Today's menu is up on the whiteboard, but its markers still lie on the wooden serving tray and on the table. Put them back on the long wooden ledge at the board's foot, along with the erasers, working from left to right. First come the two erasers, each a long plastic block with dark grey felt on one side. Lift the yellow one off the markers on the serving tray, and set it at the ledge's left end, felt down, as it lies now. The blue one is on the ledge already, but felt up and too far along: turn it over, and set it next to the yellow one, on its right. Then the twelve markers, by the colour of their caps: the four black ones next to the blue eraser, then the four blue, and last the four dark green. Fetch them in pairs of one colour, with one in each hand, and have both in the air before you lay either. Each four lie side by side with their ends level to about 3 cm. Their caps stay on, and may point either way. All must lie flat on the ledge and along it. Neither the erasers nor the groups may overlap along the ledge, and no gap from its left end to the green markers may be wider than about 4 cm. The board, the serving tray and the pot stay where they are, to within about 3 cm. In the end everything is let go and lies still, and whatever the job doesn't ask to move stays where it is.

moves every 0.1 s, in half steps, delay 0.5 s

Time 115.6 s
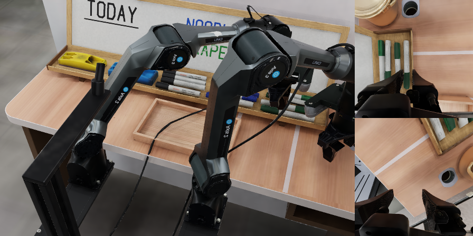C542 R595668407501600501580498559069 L572670450528596501467511406024

L413490496505500507514
L413492496505500507510
L413492496505500507514
L413492496505500509510
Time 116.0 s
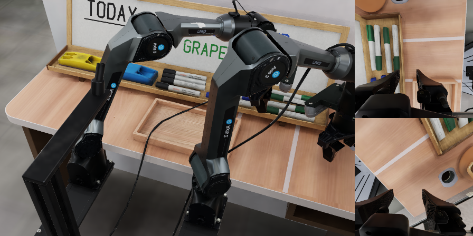C542 R595668407501600501580498559069 L558668446521598501465508407043

L441494501505500507505
L445496501503500507500
L443496499503498507500
L441496499503498507500
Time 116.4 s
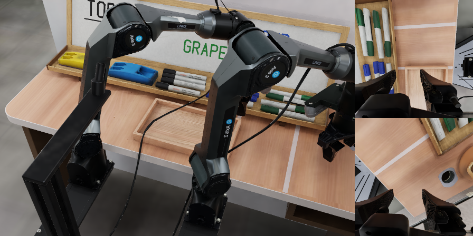C542 R595668407501600501580498559069 L545666443517599501465507407061

L447496500503500507500
L455498503503500507500
L459500504503500507500
L463500502503500507500
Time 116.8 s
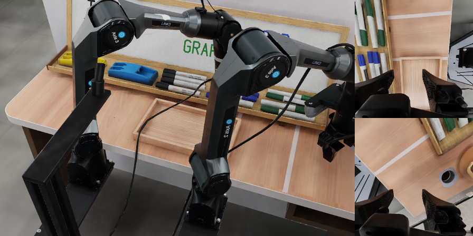C542 R595668407501600501580498559069 L535665442514599502464507407068

L469500503503500507500
L471500504503500507500
L469500503503500509500
L465500503502500511500
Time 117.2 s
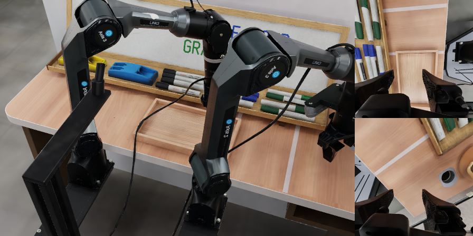C542 R595668407501600501580498559069 L529664441513599503464507407068

L467500503501500508500
L471500504501500508500
L477502503501500506500
L481502503501498506500
